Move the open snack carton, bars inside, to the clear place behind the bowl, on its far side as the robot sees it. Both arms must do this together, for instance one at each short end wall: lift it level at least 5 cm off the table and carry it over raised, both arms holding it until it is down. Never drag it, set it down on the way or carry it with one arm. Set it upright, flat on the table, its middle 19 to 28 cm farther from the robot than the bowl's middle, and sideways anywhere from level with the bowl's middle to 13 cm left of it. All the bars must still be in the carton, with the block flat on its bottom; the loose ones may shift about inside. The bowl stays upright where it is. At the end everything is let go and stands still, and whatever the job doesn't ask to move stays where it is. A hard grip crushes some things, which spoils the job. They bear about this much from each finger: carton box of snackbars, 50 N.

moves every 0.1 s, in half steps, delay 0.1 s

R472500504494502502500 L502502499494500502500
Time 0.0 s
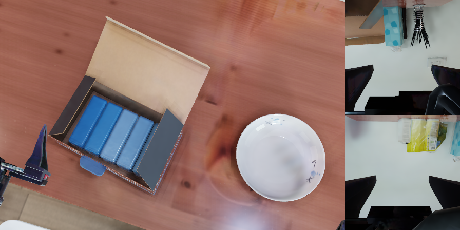C573 R576645253523505597403498523088 L436643297528505596404493529088

R444502509489502503500 L504506499489502503500
R438502508485508505500 L503504497487502504500
R444502507487514506500 L505502496487502504500
R444494507490514507500 L505504496485502505500
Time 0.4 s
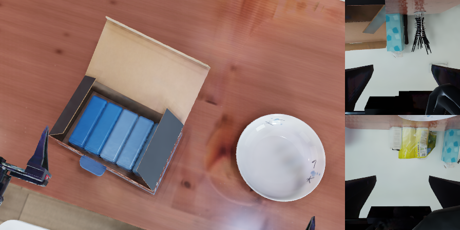C573 R565646255519513597402499519088 L437644297529511595405493530088

R442492509490514509500 L503504497485502507500
R438494510490512509500 L503504497483502507500
R436500511488510510500 L503504497483502507500
R435502512486510508500 L505504496483502507500
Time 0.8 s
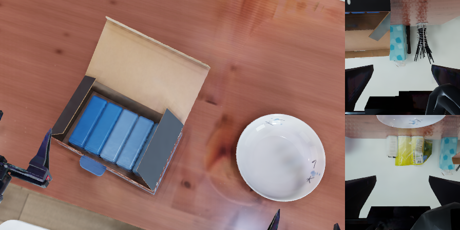C573 R550646257523524594403498524088 L438646297530524592406494533088

R434506510486510508500 L505506496483502507500
R436508509485508507500 L503504497483502507500
R436508509483508507500 L502504499483502505500
R434508510481508508500 L504504499483502505500
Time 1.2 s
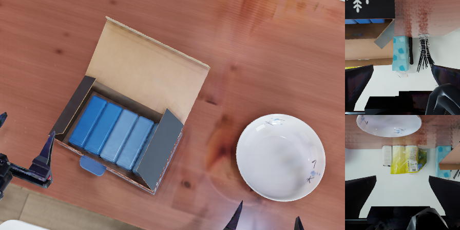C573 R536647260524535591404496527088 L439648296530536588406494535088

R434510510481508506500 L506504498481504508500
R434514510479508506500 L506506498480504508500
R434516510479506506500 L508506498480504508500
R434516510477506507500 L507506496480504508500
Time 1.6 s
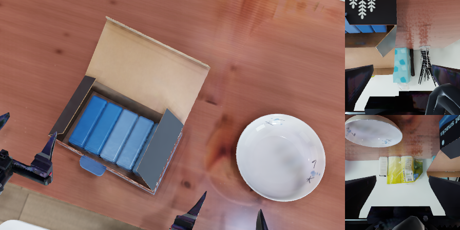C573 R521648263526547584405495531088 L440650296529548582407494536088

R433516512475506506500 L506506498478504509500
R433518514475506506500 L506506498475504508500
R440520510474506504500 L508506498477504507500
R445520511474506504500 L508506498478506509500
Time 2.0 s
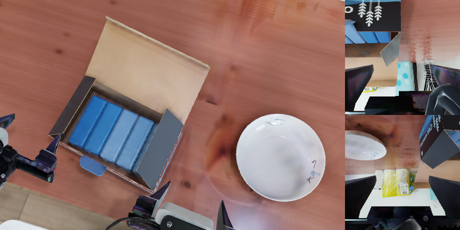C573 R507650267525561576407494535088 L441652296528562573408496539088

R451520511474506504500 L506506500478506509500
R461520508478506503500 L506504500480506508500
R476518503483504499500 L506502498485504505500
R482516503485504498500 L504500499487504504500
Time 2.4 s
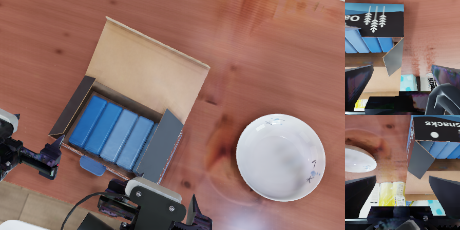C573 R496652269523572566408495538088 L442654296526573563409497542088

R483514507485504498500 L504500499489504503500
R487514506485504498500 L504500501489504503500
R490514503487502498500 L502500499491502505500
R492514500489502497500 L502498499493502504500
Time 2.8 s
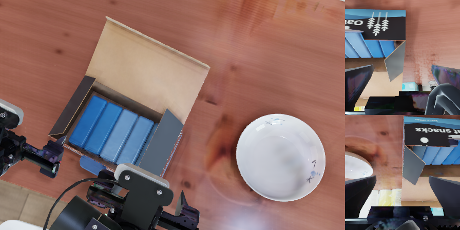C573 R492654271523577559408496540088 L443655296525579556410498543088

R492514502491502498500 L502498499492502502500
R494514502491502498500 L502498501492502502500
R492512502491504497500 L502498501492504502500
R498510501493502496500
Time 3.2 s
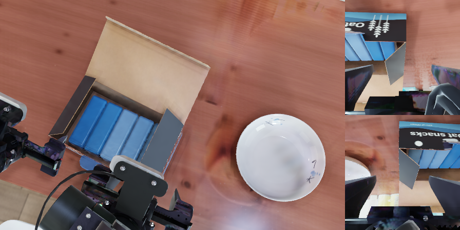C573 R489655272521581555409496541088 L443656296524582552410499543088

R505510496496502495500
R508508498 L502496499
R506508498 L502496499
R506506498
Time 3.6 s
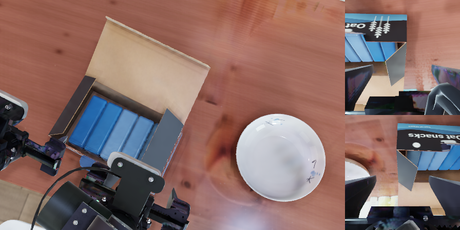C573 R489655272521582554409497541088 L443656296524583550410499544088

R506506498
R506506498
R504502499
hold
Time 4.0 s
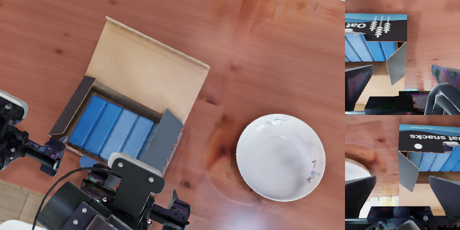C573 R489656272523582553409498542088 L444655296525583550411499545088

hold
hold
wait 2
R505518509 L505518511
R510536520 L510536520
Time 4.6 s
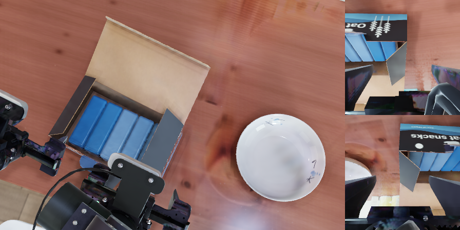C573 R490656272524581553409499542088 L444656297525583550411499545088

R513546529 L513550528
R511546530 L511550528
R505532524 L507536523
R502526520 L506530519
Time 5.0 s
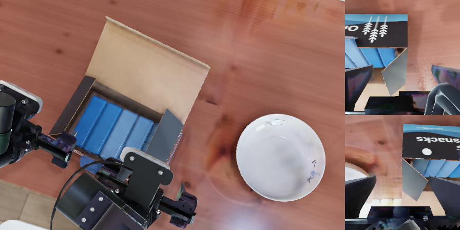C573 R493665276525581553410500543088 L446664301525583550411499546088

R503524516 L503528516
R505526515 L502526512
R502520512 L501522510
R499516511 L500520508
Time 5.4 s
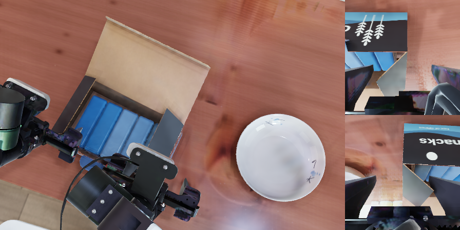C573 R495669278525581553410500543088 L447668304525583550411499546088

R498514509 L500518506
R499510504 L499512502500498500494
R501504502 L498510501500496500494
R498498501499498502485 L498508499500498500460
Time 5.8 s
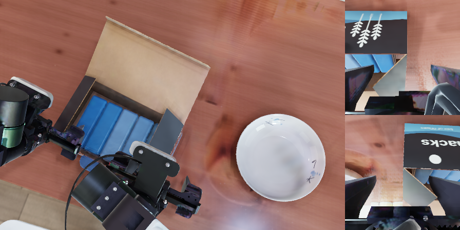C573 R495672279525581553410500543088 L447670305525582551411499546085

R496494501499498502485 L495508497499498502460
R496492501499498504473 L497508497499498502460
R496490501499498504480 L495508497499498502460
R496496501499498502460 L497506497498498501462
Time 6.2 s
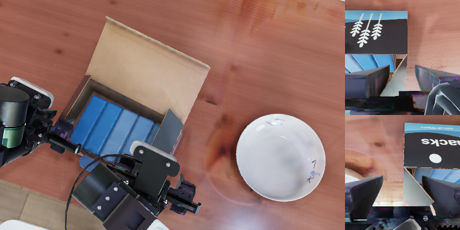C573 R495671279525581554409499542060 L448670305525582551411499546030

R498502501497498503460 L498502499500498500478
R498502501497498503460 L503502497
R496502501499500502477 L503502497
R498500501499500502494 L503502497
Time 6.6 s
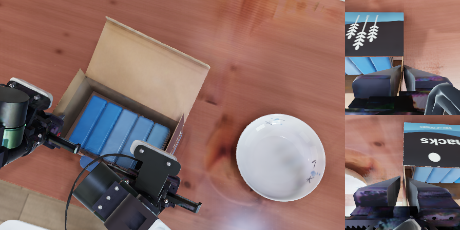C573 R495671280524581554409499542007 L446670306523583552410497544003

L503502497
L503502497
L503502497
L503502497
L503502497
L503502497
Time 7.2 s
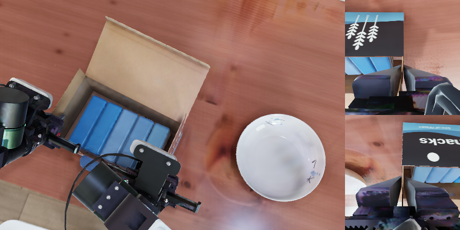C573 R495671280523581554409498542003 L446670306523582552410497544003

R499486498 L503486497
R500470500 L503470497
R504440505500496500498 L504442501498498499497
R510416518506494498498 L509416510504496499497
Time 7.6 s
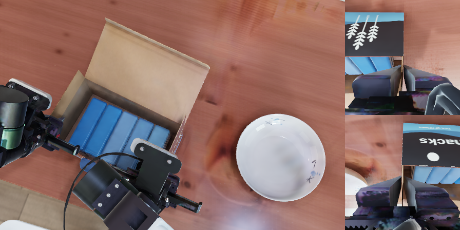C573 R495669278523584550409500541003 L446669303523585548410499544003

R522408537512490498498 L515402523510490499497
R528412550514488498498 L519404528512486498497
R516442539512490498498 L511434524512488498497
R503468524512496498498 L504460520510494499497
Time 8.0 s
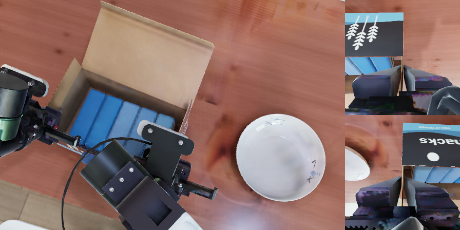C573 R500656282520584550406501535003 L449657304520585548408500539003

R496482514511500501498 L499474517511498501497
R496482516513502500498 L499472519513500500497
R496482516513502500498 L500472521513500500497
R496482516513502500498 L500470521513500500497
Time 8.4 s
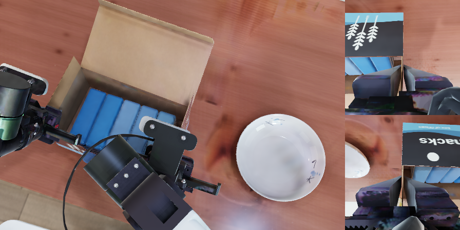C573 R500655283519584550406501534003 L449656304519586548407500537003

R498482513512502498498 L501474518512500498497
R498486509508500500498 L504482513508500498498
R498492507 L503490510
R497496503 L502494506
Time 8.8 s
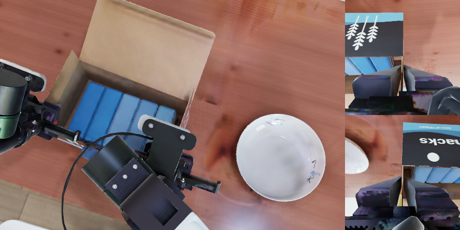C573 R500653284520582554406500534003 L449653306519584551407499537003

hold
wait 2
R513500517 L517498516
R528500531 L532498530502498499498
R543500545500498500498 L544498541
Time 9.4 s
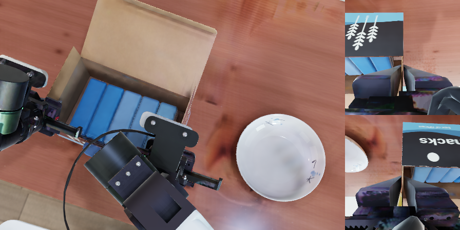C573 R502653286520581555406500534003 L451653308519583552407498537003

R549502550498496501498 L549498544500496500498
R540504542 L541500538
R542502542499494502498 L542500535500496500498
R547504544499494502498 L547500538501494502498
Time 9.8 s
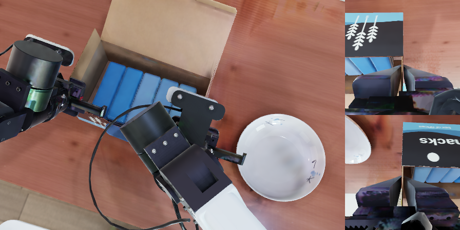C573 R511652295520581555406500533003 L460653316519583552407499536003

R552502549499494502498 L550500541500494500498
R552502547499494502498 L550500541
R552502547499494502498 L552500541501494502498
R554502546499494502498 L551500539501494502498
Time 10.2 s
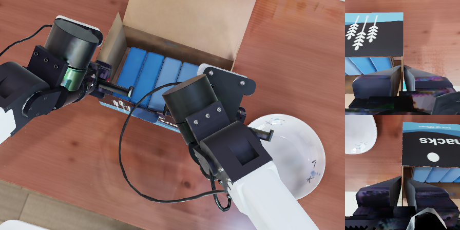C573 R522652304519581556405500531003 L470653324519583552406499535003

R551504545499494502498 L551502537501494502498
R551506545497492505498 L550502535499494502498
R553506544497492505498 L550502535499492504498
R553504543497492505498 L552502532501492504498
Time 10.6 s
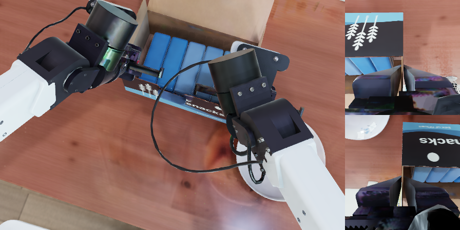C573 R534652313518581556405501530003 L482653332518583553406500533003

R555506542499492504498 L554502532501494504498
R552506541499492504498 L552502532501494504498
R554504540499492504498 L553502530499492504498
R556504539499492504498 L555502529499492504498
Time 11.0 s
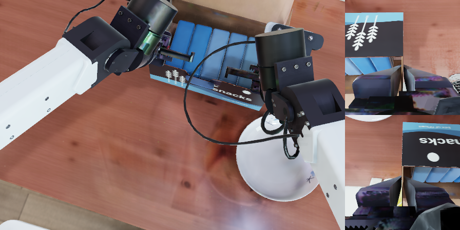C573 R547652321517581556404501528003 L494653339517583553405500531003

R555506538499492504498 L554504525499492504498
R553510536497492505498 L551508524501492504498
R554512534498492507498 L553512524501492504498
R555516531498492507498 L555512523500492506498
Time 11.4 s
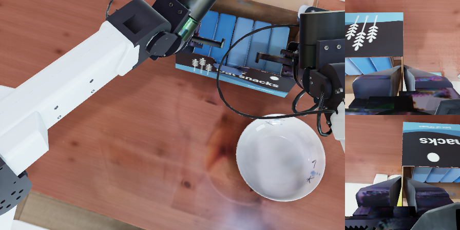C573 R560652328517581556403502526003 L507654345516583553404500529003

R550532527498492507498 L549530518500494506498
R539548524500492506498 L536546516500492506498
R530554522500492508498 L527550515500494506498
R512534517500494508498 L511532509502494506498
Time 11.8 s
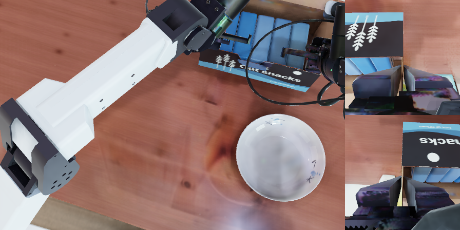C573 R571658332516582555403502525003 L518660348516584553404501528003

R495530512502494508498 L497528505504494505498
R488532508502496508498 L491530505504496507498
R488538508502496508498 L489536505504496505498
R487532506502496508498 L489530503504496505498
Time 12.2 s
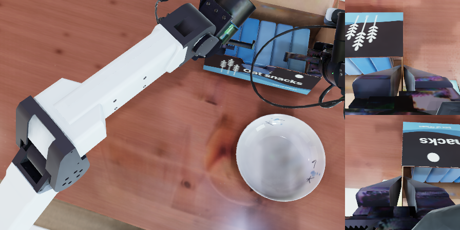C573 R573665333516582555403503524003 L520666349515584552404501527003

R487524506502496508498 L489522503504496507498
R488518508502496508498 L489514503504496507498
R488518508502496508498 L487516504504496507498
R487522504502496508498 L486520502504496505498
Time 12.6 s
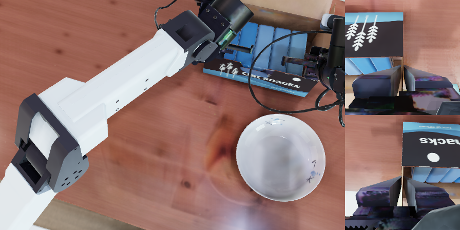C573 R573668333516582555403503524003 L521669349515584553404501527003

R486526502500496508498 L487524500502496506498
R485526500498496509498 L489528497500498506497
R485522500498496509498 L489526497498498507497
R485520500498496509498 L489524497498498507497
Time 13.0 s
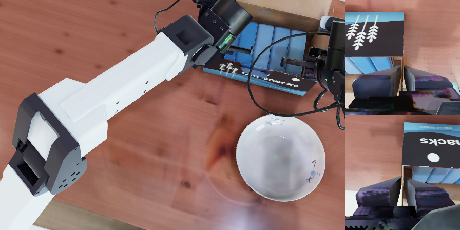C573 R574670334516581557403503524003 L521670349515582555404500526003

R485518500498496509498 L488524495496498507497
R484516501498496509498 L488524495496498507497
R484516501498496509530 L486524496496498507529
R485516498498496509530 L486524496496498507529
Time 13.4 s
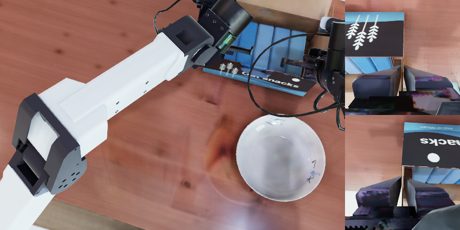C573 R574670334516581557403503524007 L521670350516582556403501526007

R486514496497496509521 L484524494497498509521
R495514491495498504500 L483524493495500510500
R500510492 L486520494497500509500
R503506495 L490512495498500507500
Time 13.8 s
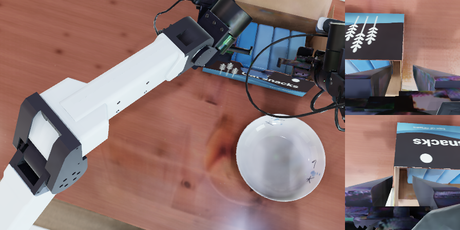C573 R572671334512581558402499522032 L520672349514582555403500525031

R503504497 L493506498
R501504498
hold
hold
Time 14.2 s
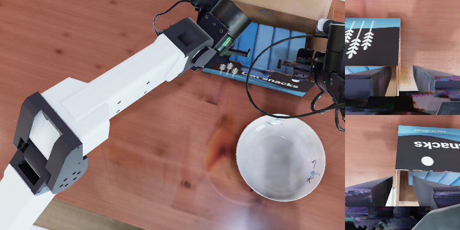C573 R572672334512581557402499522032 L519673349513583554403498525031

hold
R497482489 L498482486
R494464475 L494462475
R490432459 L489430457
R486412448 L489408445
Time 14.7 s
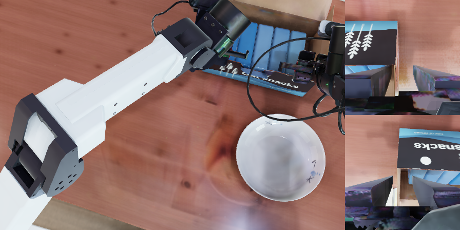C573 R571668330512582556402499522032 L518670346511583554403497526031

R487412443 L487406443
R489420443 L486414446
R493456464 L490452467
R498486486 L492480488
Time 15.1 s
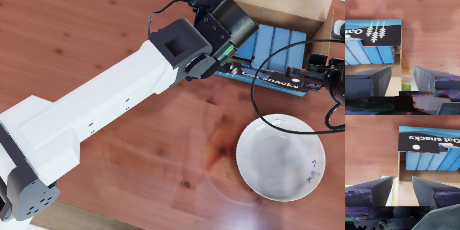C573 R569652321511581558402498521032 L517654336513583555404497527031

R501502496 L496496499
L498494501
L499492502
L499492502
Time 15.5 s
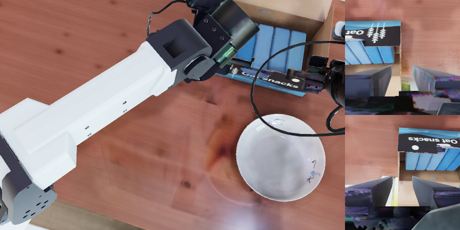C573 R569652320511582557402499521032 L516653335512583554404497526031

L501492502
L501492502
L501494502
L501494502
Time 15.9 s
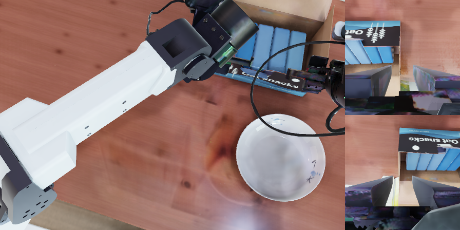C573 R569652320512582557402499522032 L516653335512583554403497526031

L502494499
L502496499
hold
hold
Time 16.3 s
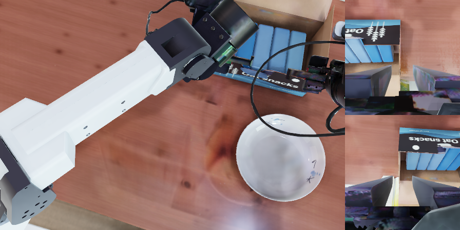C573 R569651320512581557402499522032 L516652335512583554403497526031

hold
hold
hold
hold
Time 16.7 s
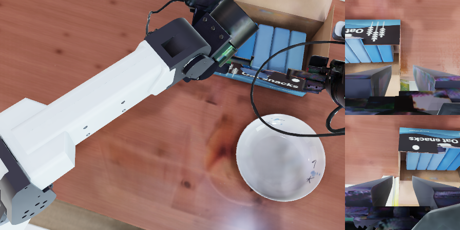C573 R569651320512581557402499522032 L516652335512583554403497525031

hold
hold
hold
hold
